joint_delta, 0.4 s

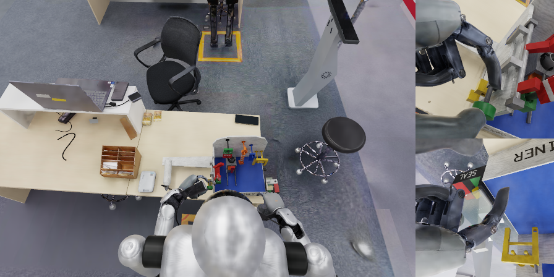R joints 21 -25 17 -131 52 27 18, 255 -194 152, 7 25 -97, 99 14 11, 43, tips 48 117 111, 43 171 116, 15 109 55, -1 115 59, -24 114 57. L joints 9 -3 -13 -123 -25 -37 20, 300 73 246, -1 -83 -56, -100 3 -3, 28, tips 41 -120 91, 44 -145 128, 17 -105 64, 1 -110 63, -23 -110 63. Camera -19 39 1316, 47 3 -88, 4 -100 -1

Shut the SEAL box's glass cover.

R383558549479673702544504t500501499i500500500r500500500 L500500500500500500500503
